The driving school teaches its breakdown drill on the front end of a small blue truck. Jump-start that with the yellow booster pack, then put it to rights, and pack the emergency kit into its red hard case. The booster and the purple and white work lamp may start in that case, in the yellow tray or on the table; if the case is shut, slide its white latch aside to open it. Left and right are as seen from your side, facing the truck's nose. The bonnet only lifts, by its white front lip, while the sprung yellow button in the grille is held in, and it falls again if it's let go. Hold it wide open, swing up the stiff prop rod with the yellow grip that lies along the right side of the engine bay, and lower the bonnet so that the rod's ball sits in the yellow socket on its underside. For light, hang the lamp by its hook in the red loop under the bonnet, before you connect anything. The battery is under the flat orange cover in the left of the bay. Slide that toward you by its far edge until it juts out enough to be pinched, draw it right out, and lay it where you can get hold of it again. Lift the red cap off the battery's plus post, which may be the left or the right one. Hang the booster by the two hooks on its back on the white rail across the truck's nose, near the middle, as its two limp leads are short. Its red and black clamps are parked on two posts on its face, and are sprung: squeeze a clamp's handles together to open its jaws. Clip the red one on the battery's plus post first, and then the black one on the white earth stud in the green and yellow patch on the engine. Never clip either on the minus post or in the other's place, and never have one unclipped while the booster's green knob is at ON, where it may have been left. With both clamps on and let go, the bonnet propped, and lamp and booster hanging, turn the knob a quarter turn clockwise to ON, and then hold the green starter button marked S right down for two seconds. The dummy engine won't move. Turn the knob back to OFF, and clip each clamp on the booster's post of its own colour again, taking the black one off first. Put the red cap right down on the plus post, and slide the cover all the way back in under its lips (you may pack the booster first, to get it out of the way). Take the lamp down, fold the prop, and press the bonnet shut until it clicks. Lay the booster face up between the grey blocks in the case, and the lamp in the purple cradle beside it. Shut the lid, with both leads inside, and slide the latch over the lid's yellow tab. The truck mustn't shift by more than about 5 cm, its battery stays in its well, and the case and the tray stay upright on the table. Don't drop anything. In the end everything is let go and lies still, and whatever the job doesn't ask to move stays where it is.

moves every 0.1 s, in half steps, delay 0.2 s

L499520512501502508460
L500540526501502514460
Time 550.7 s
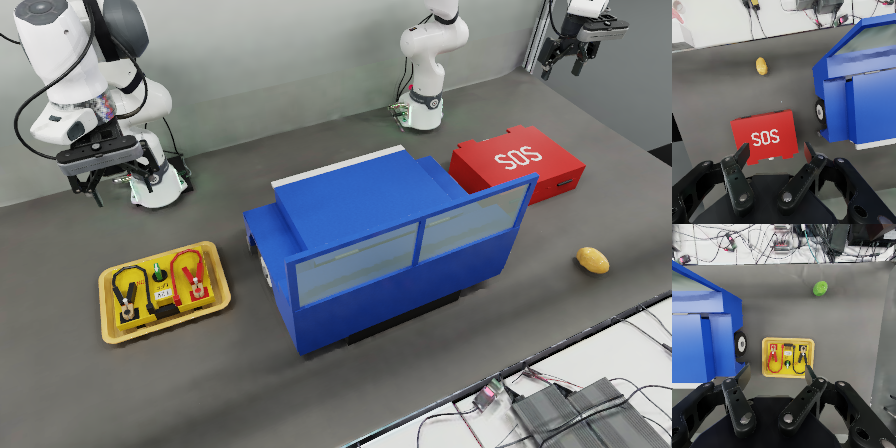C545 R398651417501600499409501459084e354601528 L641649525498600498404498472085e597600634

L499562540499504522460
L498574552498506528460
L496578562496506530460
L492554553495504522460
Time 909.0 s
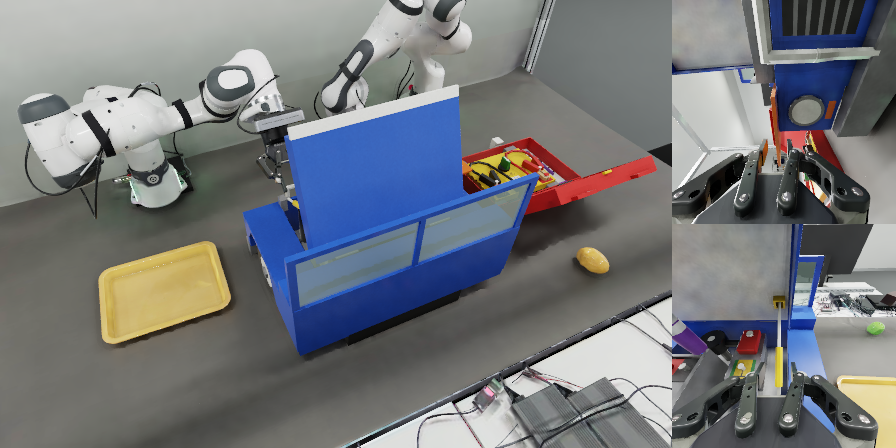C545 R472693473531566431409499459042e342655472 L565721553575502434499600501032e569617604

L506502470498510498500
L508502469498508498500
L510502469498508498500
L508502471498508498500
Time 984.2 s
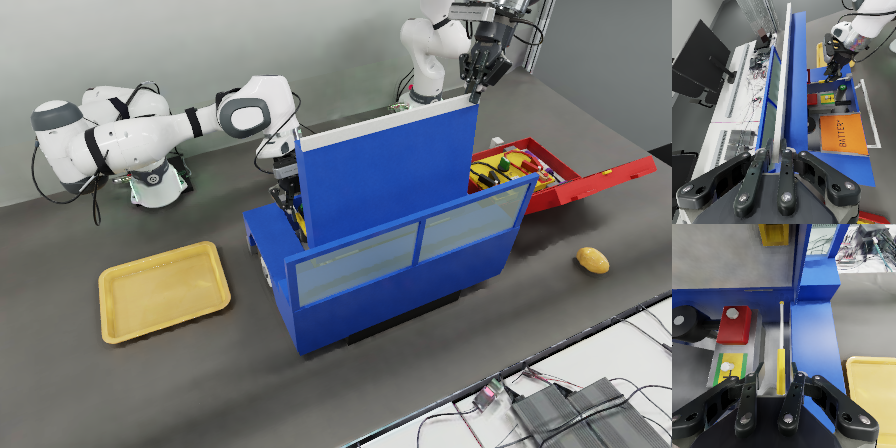C545 R477709465519591462409502458049e346658471 L570632473470582451453532582015e581603623

R432472529488500505518 L495504508
R418472534484500505506 L495504508
R406474532484502507500 L495504508
R398478527484504507500 L495504508
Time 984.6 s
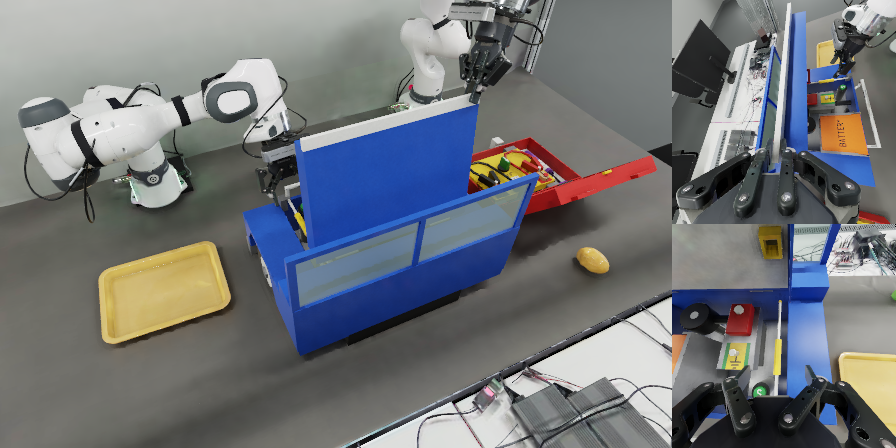C545 R471702470521590462410503456084e340656472 L570632473470582451453532582015e581603623

R395484521486504507500 L495504508
R423492513490504505500 L495504508
R425498511494504506500 L495504508
R421500511498504506500e432474535 L495504508
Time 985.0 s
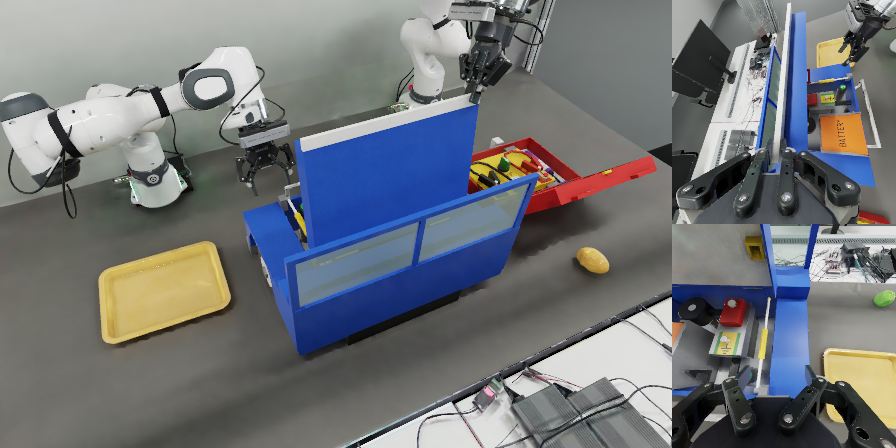C545 R457697474522588457411500454084e328655474 L570632473470582451453532582015e581603623

R413498512500504506500e422484537 L495504508
R433498511500502506500 L495504508
R429498513504500506500 L491506519500502496490
R425498519508500505500 L486510529498502494490
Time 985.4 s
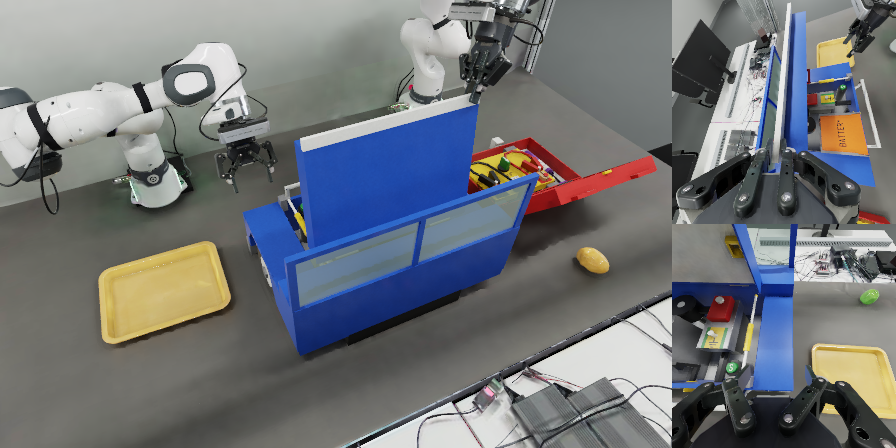C545 R445696475520587455410498457084e317654479 L570632473470582451453532582015e581603623

R418494526510500505500 L483512539495502492490
R437496522510498503500 L481512541497504492490
R436494526512498503500e440514536 L474518558495506490490
R432494533514498503500e437512542 L469524570493506486490
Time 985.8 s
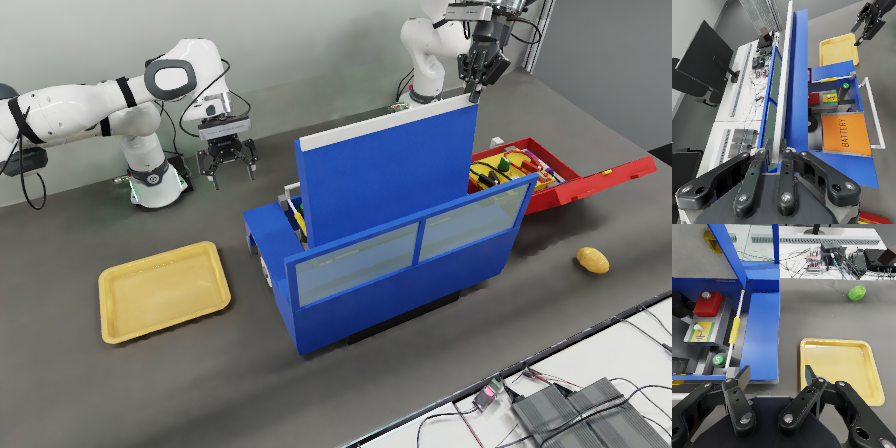C545 R433694476517588455409497458084e306654484 L570632474472581449452535581016e582602626

R420488537514498505500 L464528585491506483490
R440490530510498503500 L467526576493508488490
R440488534512500503500 L465532581493508488490
R439488540514500503500e447506552 L463536583493508486490
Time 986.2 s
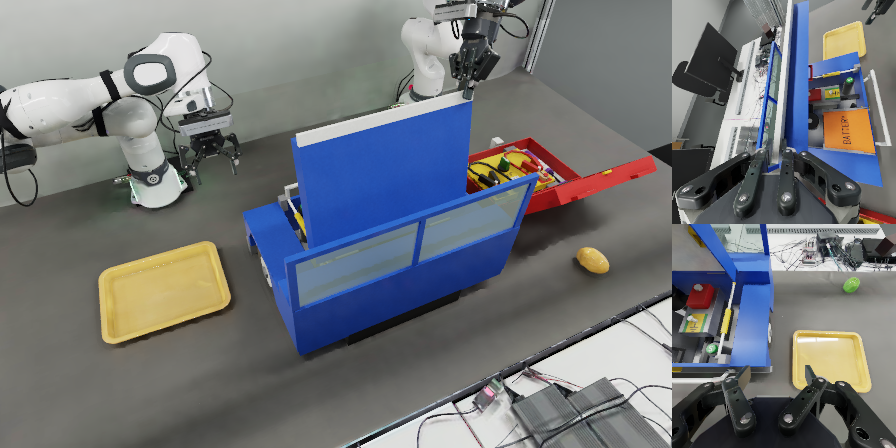C545 R422692479516590460409498459084e297656490 L568634480479580443454543578016e586599635

R429484547516498503500e442508560 L462542589493506482490
R446486536512498501500 L469536576495506486490
R450488529510498501500 L467544580493504486490
R456492531510498501500e461500549 L466550584491504483490
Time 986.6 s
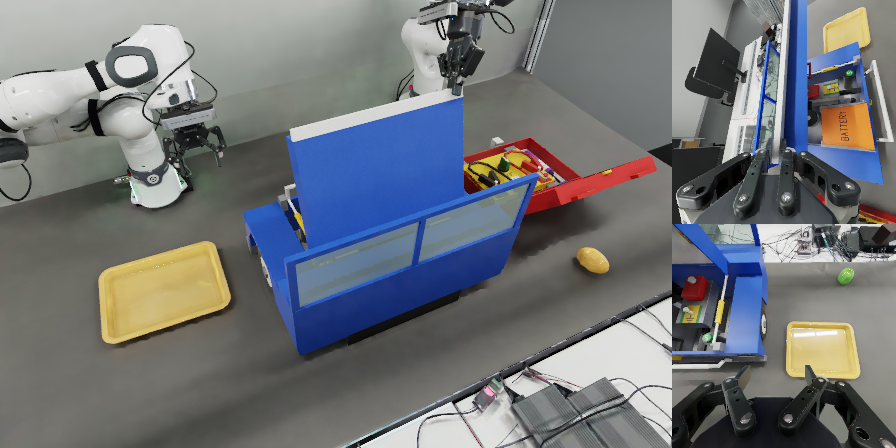C545 R412689483515592464409499460084e289658497 L564636488485577438458551575015e592597646

R468494532512498501500e471496542 L469548578491502483490
R482496523510498501500 L467556582491502481490
R495500516508496501500 L467562582489500479490
R507502514506496500500 L473556570489498481490
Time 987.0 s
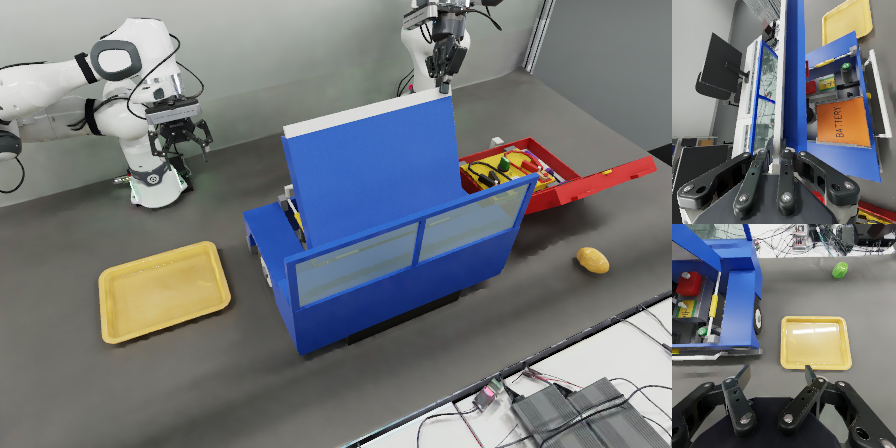C545 R404687486514593466408499461084e282659505 L560641497490574433462559571014e597597655

R513502515506496500500e499472518 L474560568487498481490
R515502515506496500500e497468522 L476562564485496479490
R513502511506496500500 L482554553487496481490
R508502503 L483558551487494481490
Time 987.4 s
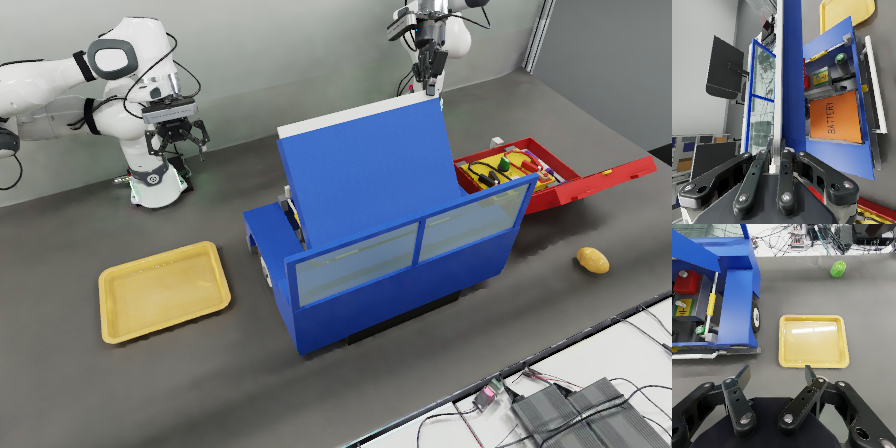C545 R403687487514593467408499461084e280659508 L555649508497569428467568566012e598597664

R506502500 L485558547485492479490
R506502498e502456524 L489550539487494479490
R504500498e502456524 L489556539485492479490
R502500494 L490558537482492477490
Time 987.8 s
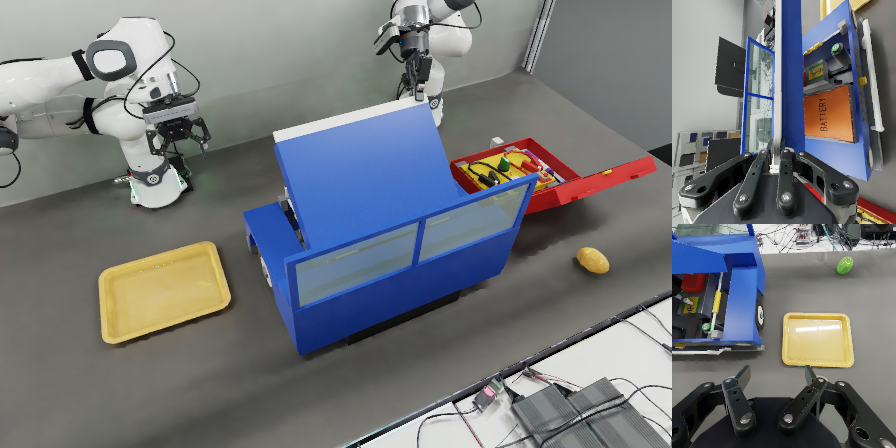C545 R404687489516594469409502459084e279658510 L551659517505562422471576559012e595598671

R498498494 L494546528483492479490
R500494496 L496548526483490479490
R502492498 L497546522479488479490
R502492498e497496508 L499532516479488481490e455504509
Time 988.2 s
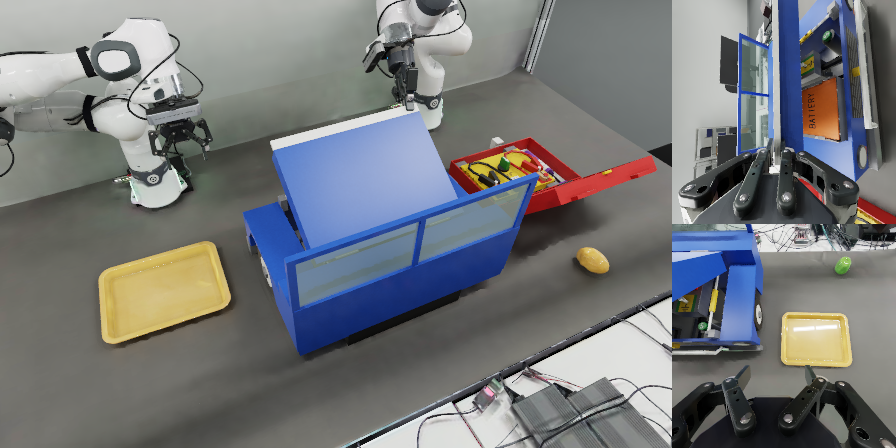C545 R404688488513594468409499460084e279653513 L548671524512556418476582552012e588599675

R502496500e497498510 L501536514477486482490e454502501
L501536514475484480490
L503524508475484482490
L505530508473484482490
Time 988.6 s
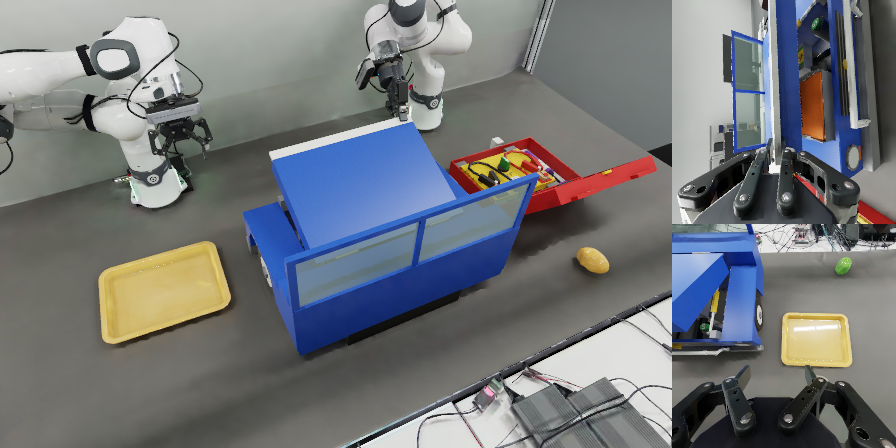C545 R405687488514594469409500459084e279652513 L545683529518549415481587546014e582599675

L505534508469484482490
L504524506471486484490
L504532506471486484490
Re497490512 L504534504471486484490
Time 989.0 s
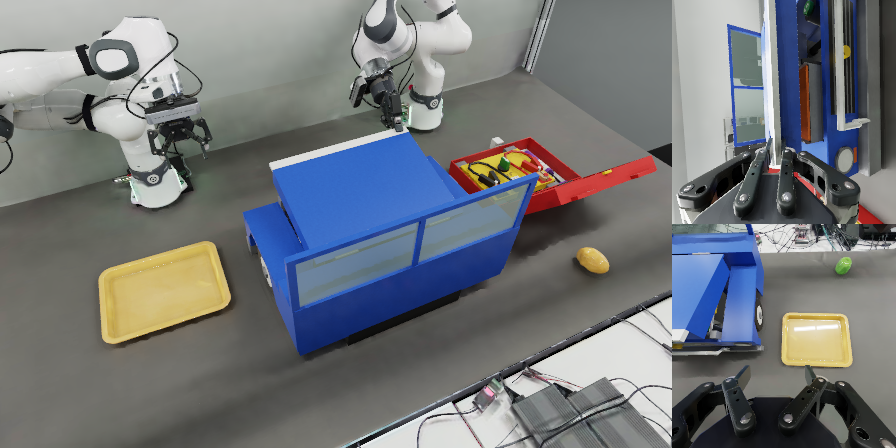C545 R404687488514594469409500459084e279652514 L544694532526539412485592536014e578598668

Re497490514 L506522502473488486490
L506520502477488488490
L506514500479488489490
L508500499483490491490
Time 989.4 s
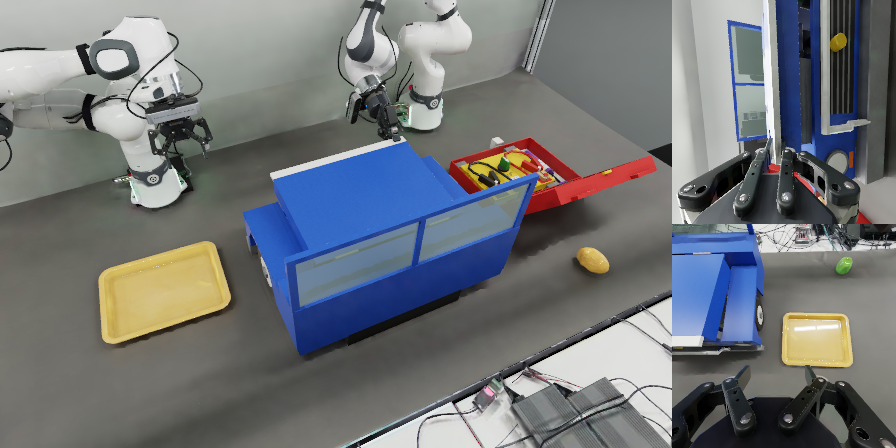C545 R405687488514594469409500459084e279651515 L544703534532529410489596527014e574597657

L508500499483490491490
L506504500485492491490
L506506500487492493490
L506512500489492493490
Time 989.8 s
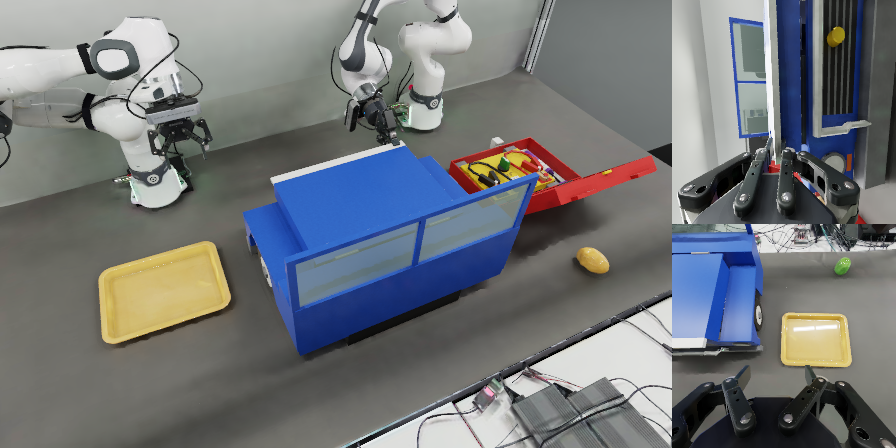C545 R404687488513594469409499459084e279650516 L544706534535522409491598520014e573598648

L506514500492492495490
L506510498494492494490
L506512498494492494490
L506518498494492496490
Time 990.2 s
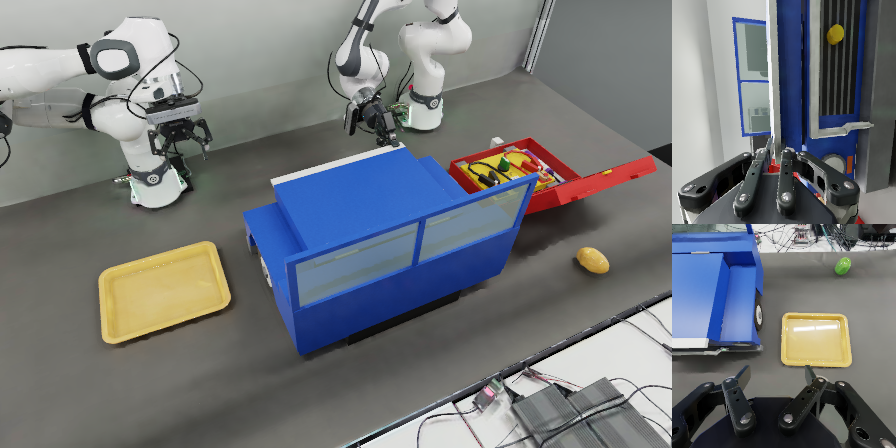C545 R404687488513594469409499459084e279650516 L544707534537518409492598517013e572599643

L506522498496494496490
L506528498496494496490
L506522498498494496490
Re498498506 L506510498496492494490
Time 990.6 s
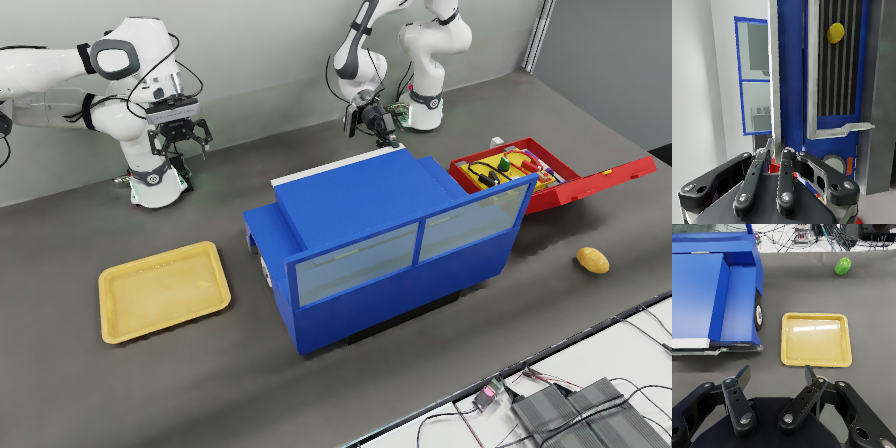C545 R404687488513594469409499459084e279650516 L544709534537516409493599515013e572599640

Re498498506 L506510498498494496490
L506510498500494496490
L506510498500494496490
L506510498500494496490
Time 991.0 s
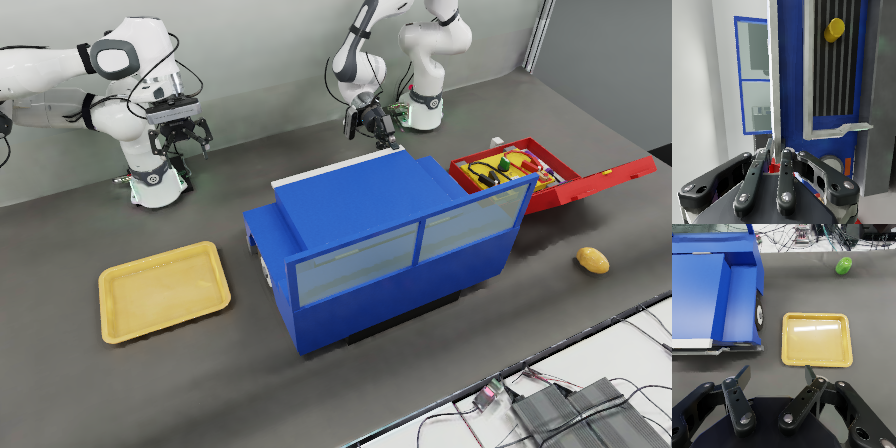C545 R405687488514594469409500459084e279650516 L544710534538515409493599513013e571600637

L506510498500494496490
L506510498500494496490
L506510498500494496490
L506510498500494496490
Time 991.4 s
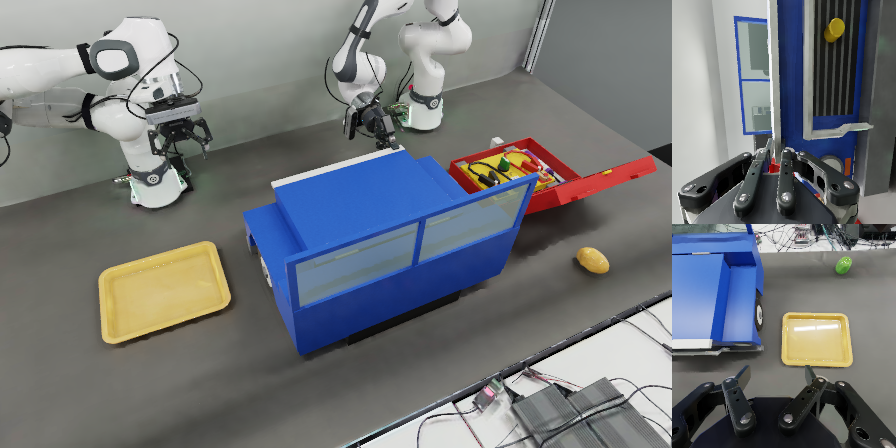C545 R404687488514594469409500460084e279650517 L544710534538515409493599513013e571600637

L506510498500494496490
L506510498500494496490
L506510498500494496529
L506510498500494496529
L506510498500494496529
L510502495498494496521
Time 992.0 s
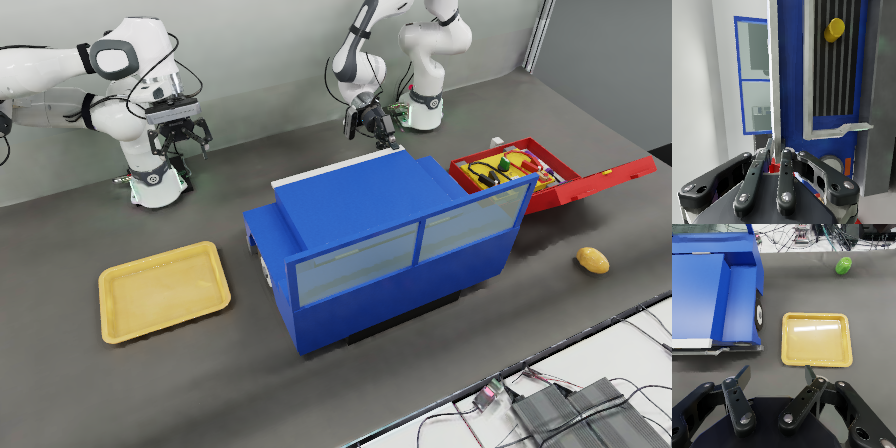C545 R404687488514594469409500459084e279650517 L544710534538515409493599514017e571600637

L509490491496494494508
L509480489494494496500
L509480489496494496500
L507480491496496498500
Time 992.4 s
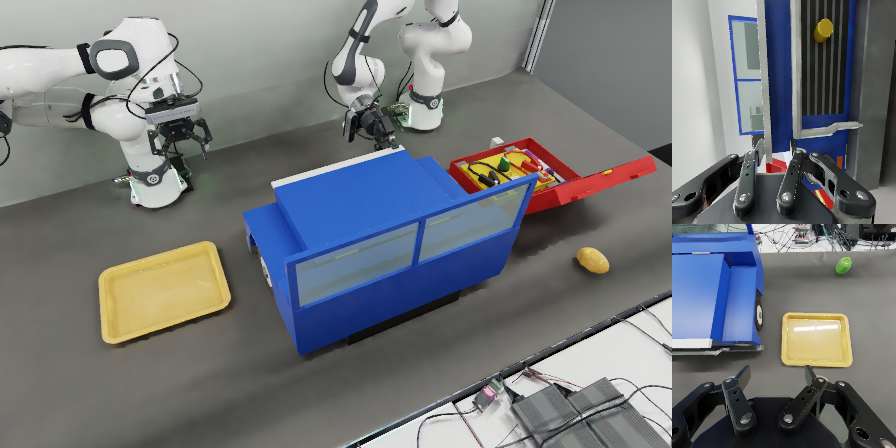C545 R404687488514594469409500459084e279650517 L544713535538516409493599515042e571601634

L506482494
L506486496
L506490498
L506492500
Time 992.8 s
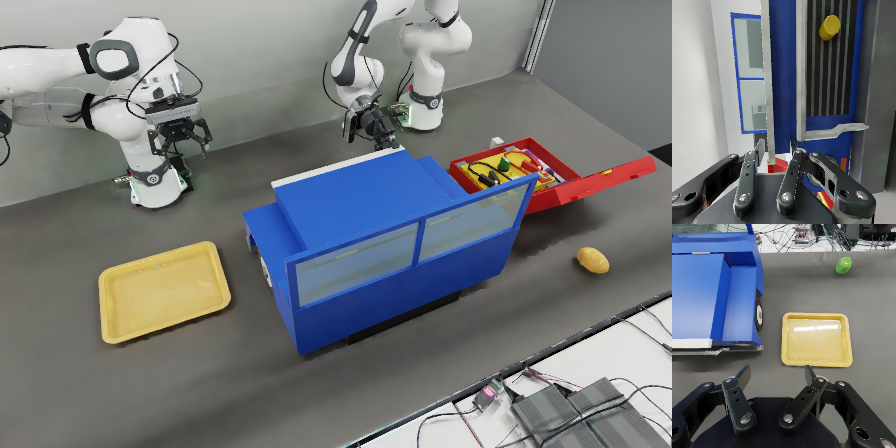C545 R404687488514594469409500459084e279650517 L544712534540515409493599513042e571601633

L504494500
L502494502
L502494502
L502492502
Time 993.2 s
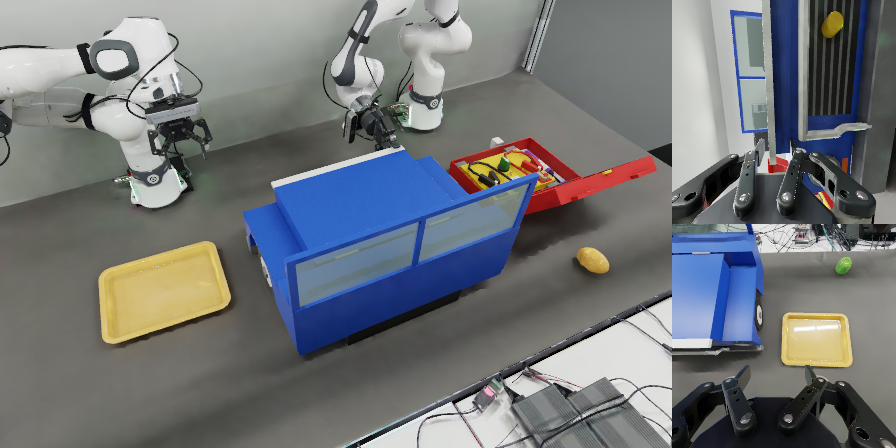C545 R404687488514594469409500459084e279650517 L544712534540515410493599513042e571601633

L502492500
L502492500
L502494500
L502494502
L502496502
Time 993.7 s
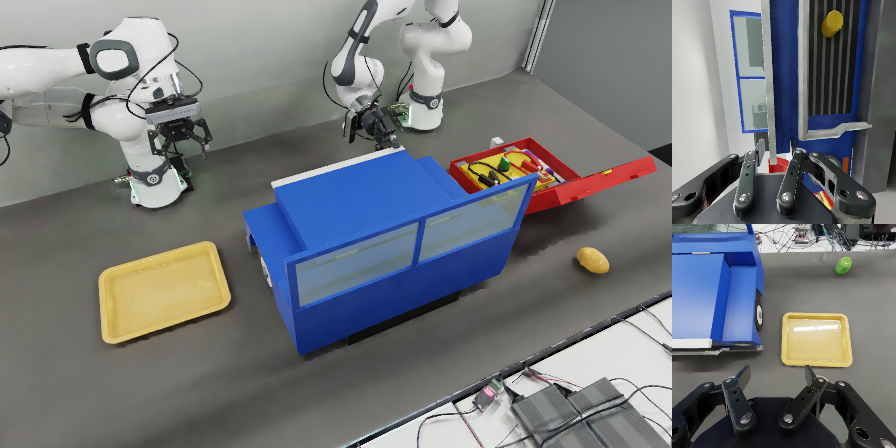C545 R404687488514594469409500459084e279650517 L545711534540515410494599513042e571601633

hold
hold
L500504504
L500504504
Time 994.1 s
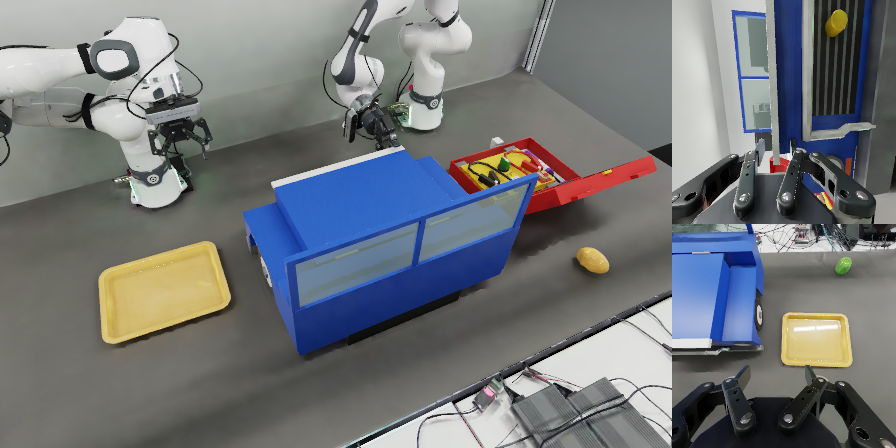C545 R404687488514594469409500459084e279650517 L545710533540514410494599513042e571601634

L502504504
hold
hold
hold
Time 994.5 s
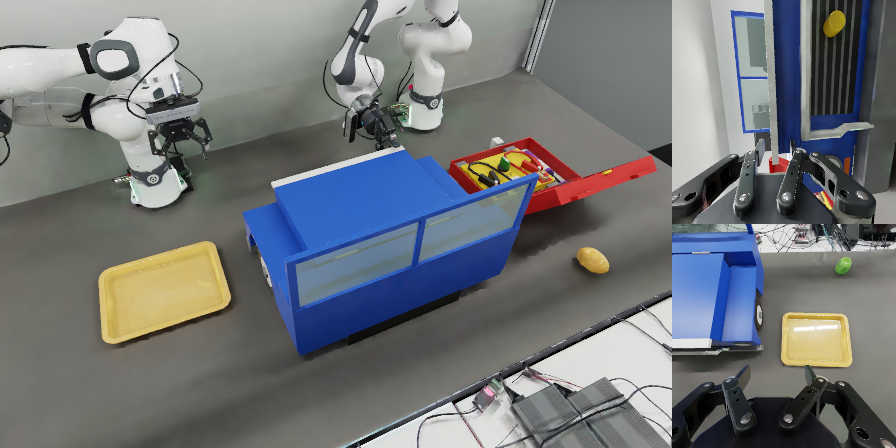C545 R404687488514594469409500459084e279650517 L545711534540514410494599513042e571601634

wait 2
L493496513
L488494523
L477486548
L466480566
L469466572500498496540
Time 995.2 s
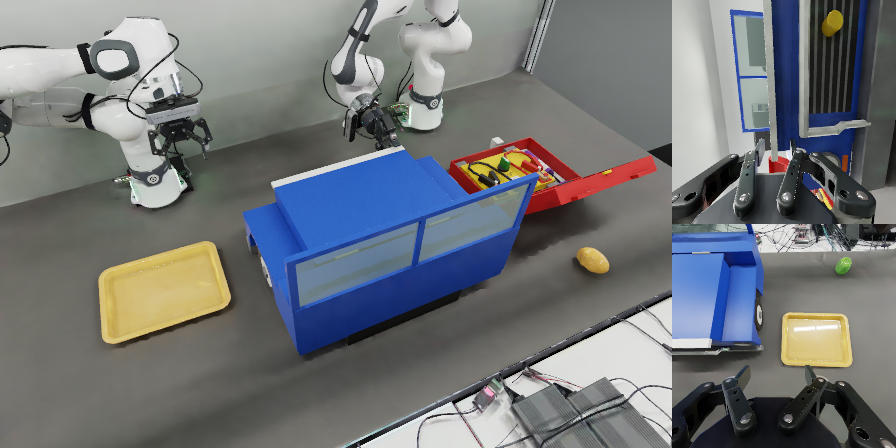C545 R404687488514594469409500459084e279650517 L545711536541515410494599514042e571601635

L477454570500494494540
L501432552503482490540
L525418536505472488530
L545406517509462487518
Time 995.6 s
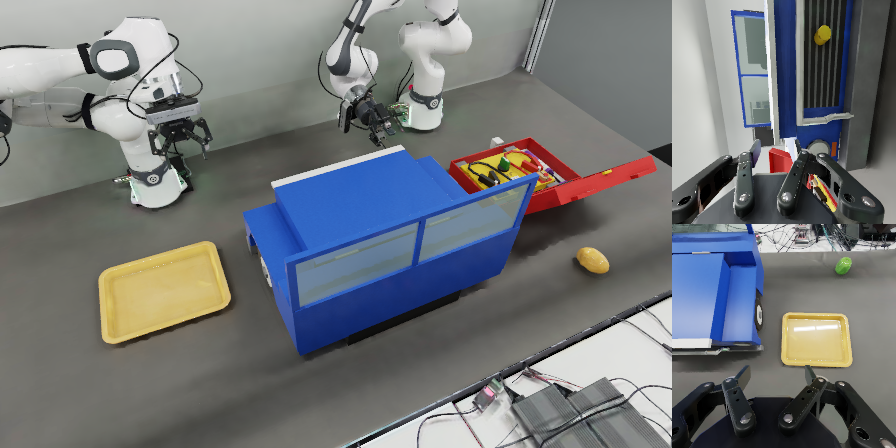C545 R404687488514594469409500459084e279650517 L542708546544517412494599515061e570599643

L552402504511458487505
L560400494515454489500
L569406489518452493500
L583412480520450497500
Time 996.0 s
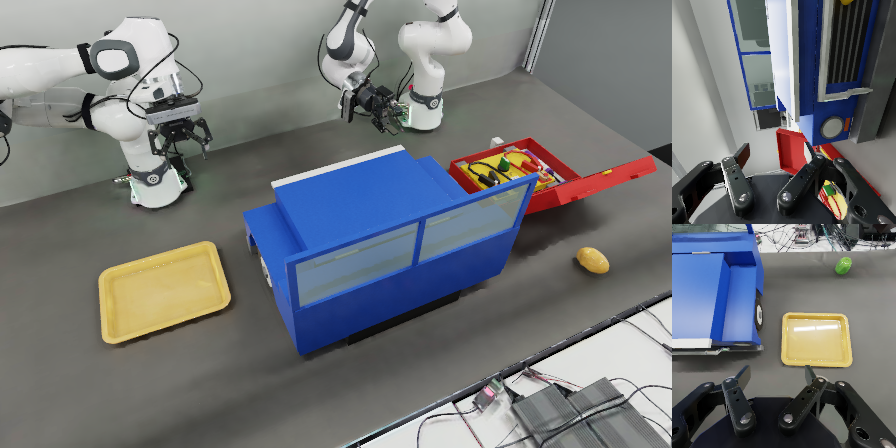C545 R404687488514594469409500459084e279650517 L549696550561517423497598519085e572598655

L593416476520448499500
L604422471520448503500
L610426469520448505500
L602440469519452509500
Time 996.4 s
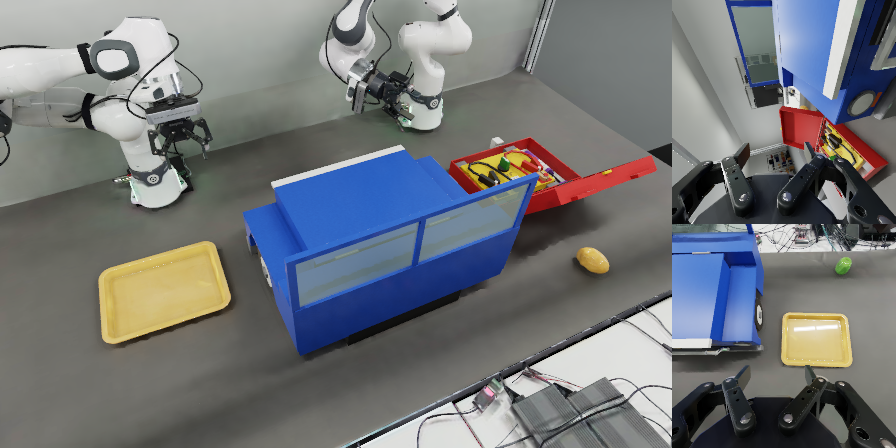C545 R404687488514594469409500459084e279650517 L562682548578521442493596525085e573597660

L594450470519458509500
L586458472517462509500
L557474482514474505500
L559480482513474507500
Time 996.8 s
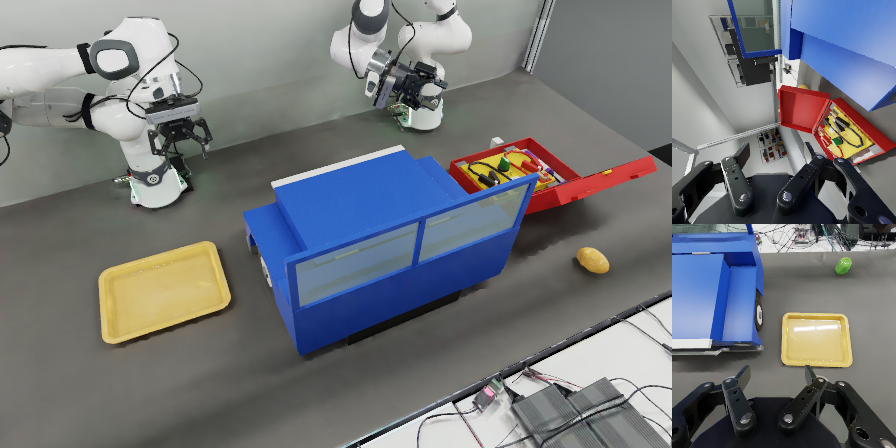C545 R404687488514594469409500459084e279650517 L578672544588529462482594529085e575597659

L563484480515474509500
L578482475515470511500
L565488476515474509500
L568492473513474511500
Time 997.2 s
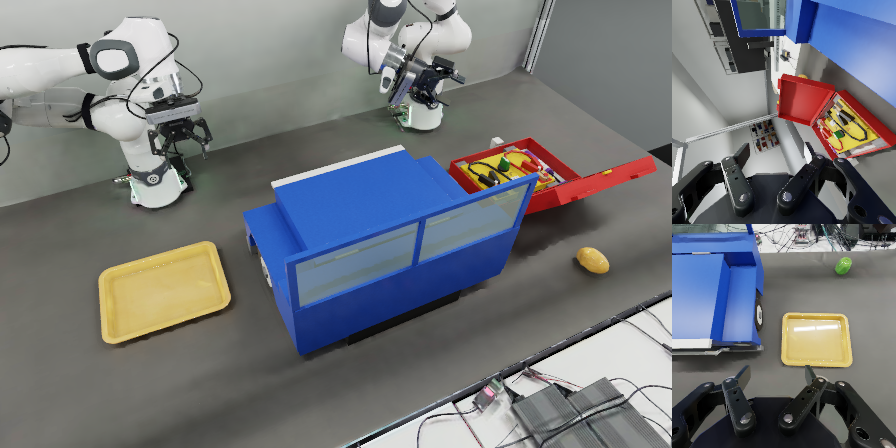C545 R404687488514594469409500459084e279650517 L587667541590534473474592529085e576597658

L572496471513472513500
L580498467513470517500
L564506470515476513500
L568512463513476515500
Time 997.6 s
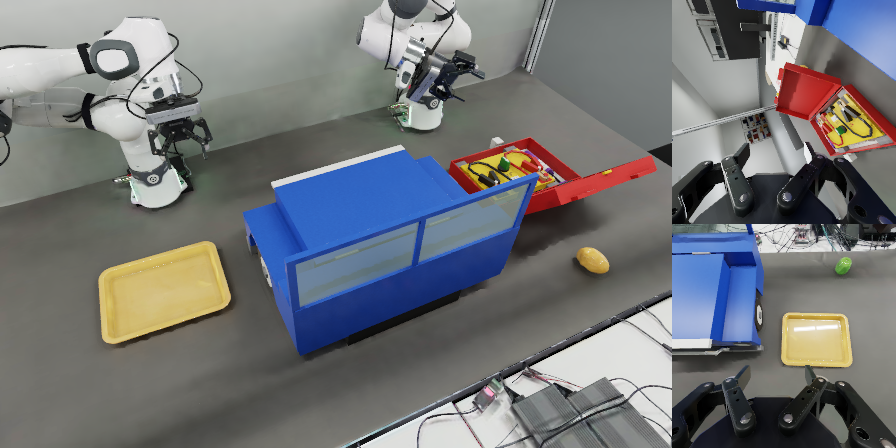C545 R404687488514594469409500459084e279650517 L598662539590540483466590527085e577597656

L572518461513476517500
L583518456513472521500
L567522459513478517500
L571524455511478519500
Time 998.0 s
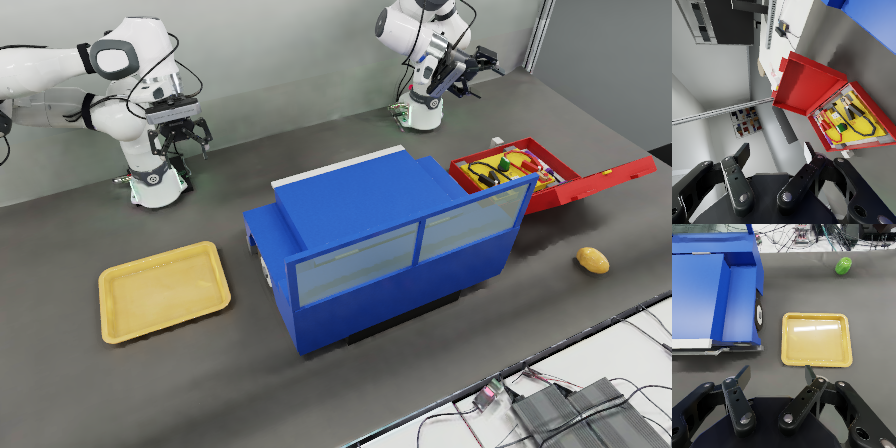C545 R404687488514594469409500459084e279650517 L609659537588546493456587524085e578597653

L575530455509478519500
L585530452510476523500
L569530457511480519500
L573534455509480519500
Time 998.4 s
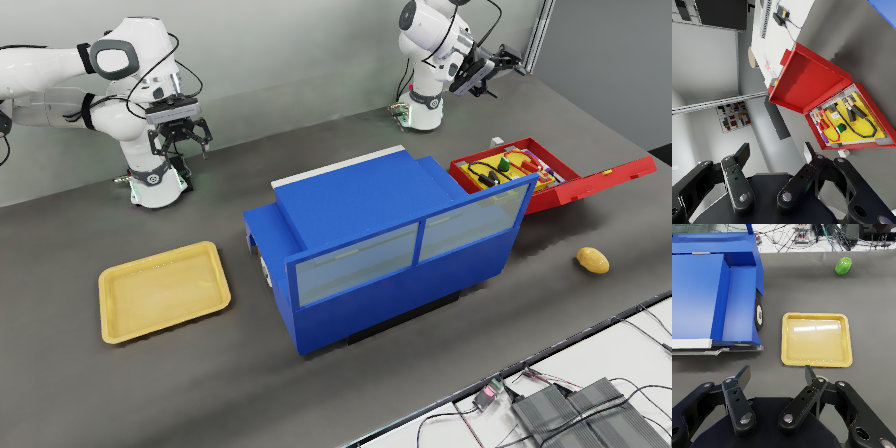C545 R404687488514594469409500459084e279650517 L619657534584554500447582520085e581597648

L577538455507480522500
L587542452508478524500
L573540459509482519500
L577544457507482522500
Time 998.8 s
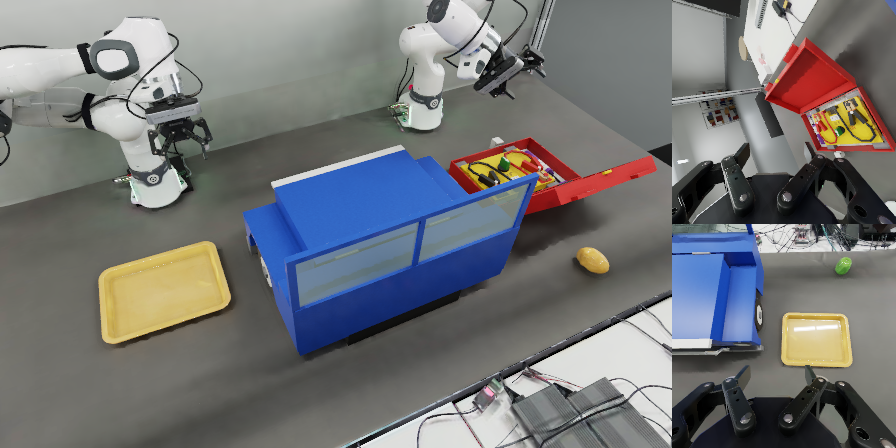C545 R404687488514594469409500459084e279650517 L630657530578562506438577514085e583597643

L579550455506482524500
L589552452504480526500
L576550461507484522500
L579554459505484522500
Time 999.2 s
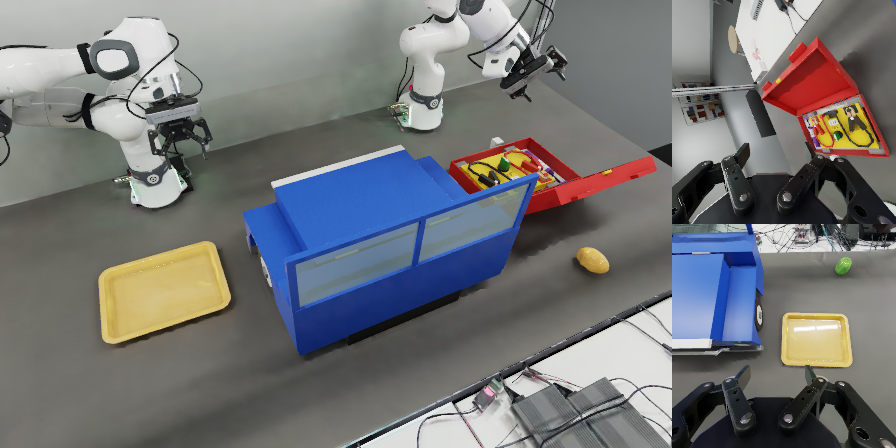C545 R404687488514594469409500459084e279650517 L640657526571570509430571507085e587598638

L579560457504484524500
L587566454502482526500
L574562461505486522500
L580566461505486522500
